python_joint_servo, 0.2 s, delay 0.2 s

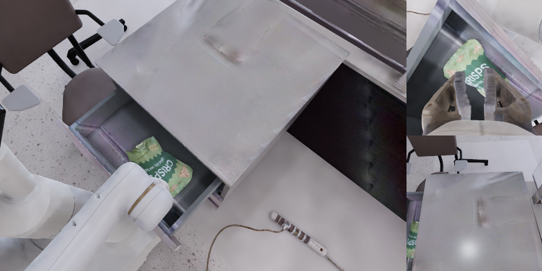R joints -97 14 99 103 -3 74 -216, 214 -155 -58, 6 16 -99, -63 77 9, 28. Camera 230 -327 676, 27 24 -93, 67 -74 0
arm.servo_j([-1.687, 0.237, 1.724, 1.798, -0.056, 1.292, -3.774])
arm.gripper.move(0.028)

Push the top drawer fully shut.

arm.servo_j([-1.762, 0.096, 1.608, 1.836, -0.102, 1.454, -3.512])
arm.gripper.move(0.000)
